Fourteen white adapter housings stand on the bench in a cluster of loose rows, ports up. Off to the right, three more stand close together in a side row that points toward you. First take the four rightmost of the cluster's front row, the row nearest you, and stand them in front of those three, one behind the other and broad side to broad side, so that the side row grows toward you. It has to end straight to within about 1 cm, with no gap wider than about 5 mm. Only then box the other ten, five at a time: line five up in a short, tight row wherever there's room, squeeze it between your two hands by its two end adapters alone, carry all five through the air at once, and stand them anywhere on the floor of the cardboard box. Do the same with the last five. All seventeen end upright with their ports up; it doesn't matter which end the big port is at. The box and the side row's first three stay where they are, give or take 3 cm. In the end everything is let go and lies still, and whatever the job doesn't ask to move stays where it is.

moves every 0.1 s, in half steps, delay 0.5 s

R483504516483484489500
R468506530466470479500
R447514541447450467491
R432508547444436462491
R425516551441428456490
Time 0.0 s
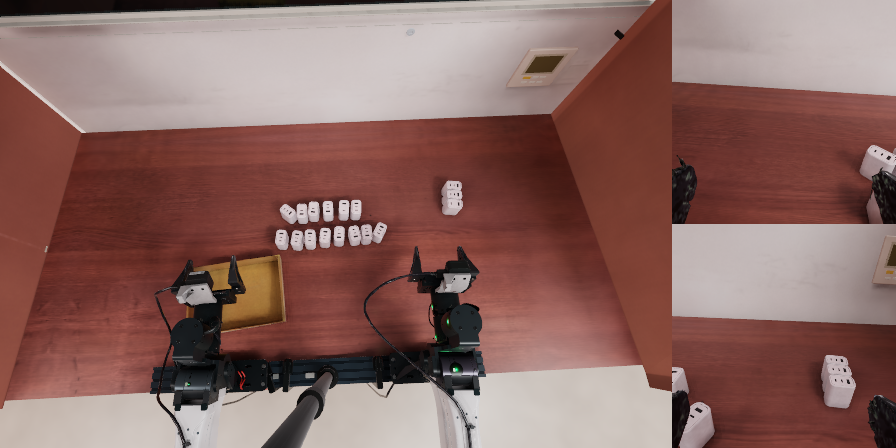C569 R558681304501508600600495500093 L430683298490510599599498510093

R426518552441424456494
R425514555445422456492
R427512559449422459494
R428518560451424462492
R432524565452428464495
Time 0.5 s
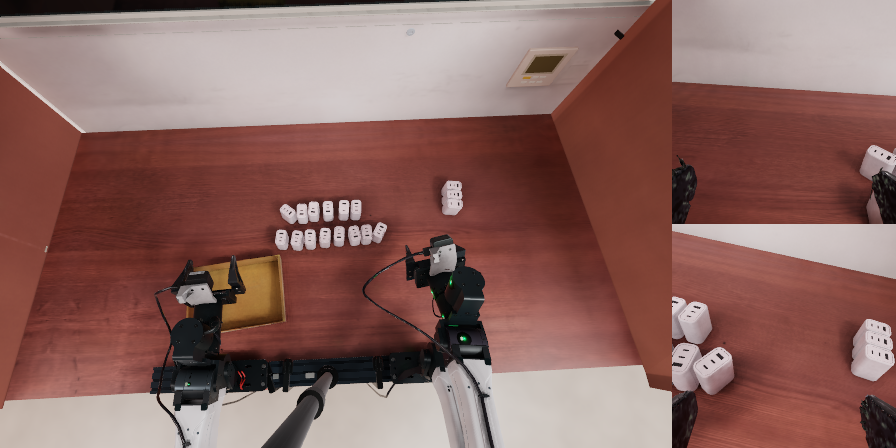C569 R552689310484547587596487524083 L430683298490510599599498510093

R445534558461436469494
R459542551467444472500
R477536534486462482500
R489526526502476490500
R495514516507486496500
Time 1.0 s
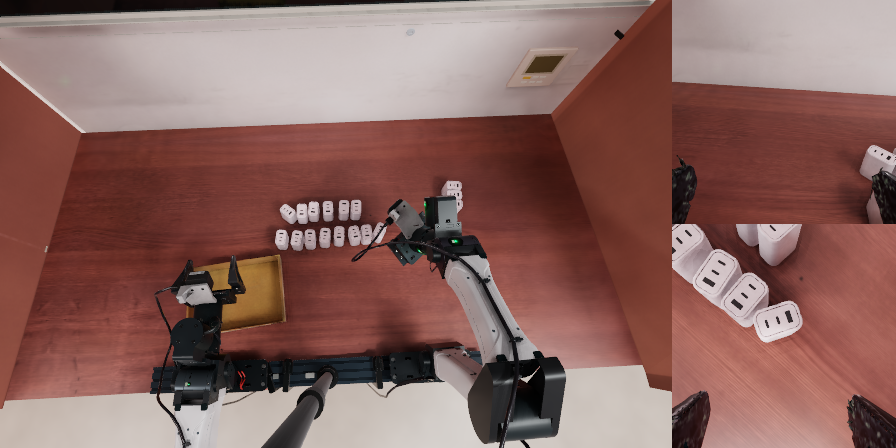C569 R538699318471589535570494571071 L430683298490510599599498510093

R493514513506490499500
R494518505502492499500
R494520501499494498500
R496520497497494499500
R495518496
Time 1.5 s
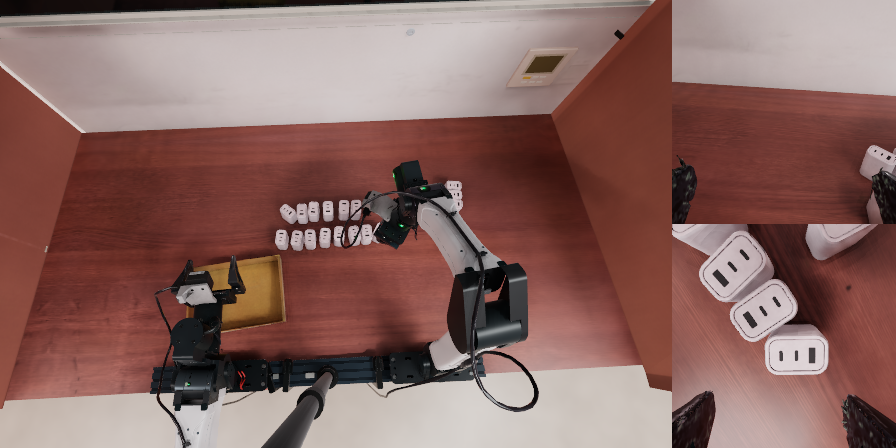C569 R533707324478597510550502587066 L430683298490510599599498510093

R494516497
R495514498
R495514498
R494510497
R496506497
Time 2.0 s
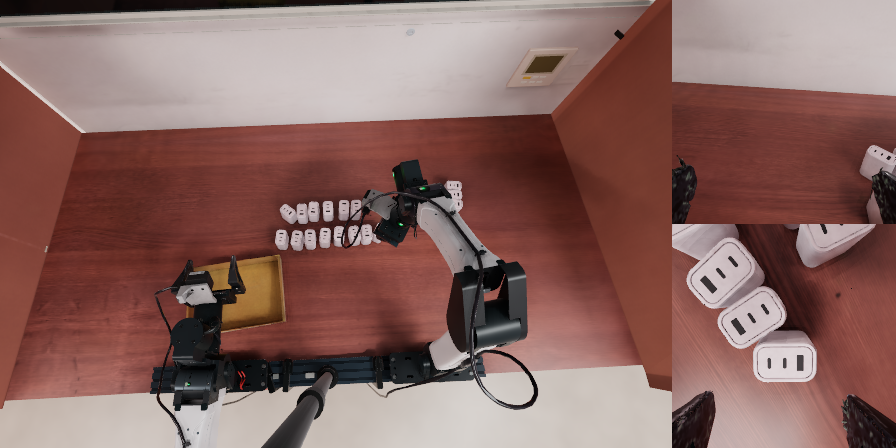C569 R532708326478597512548500588066 L430683298490510599599498510093

hold
hold
hold
hold
R497526504
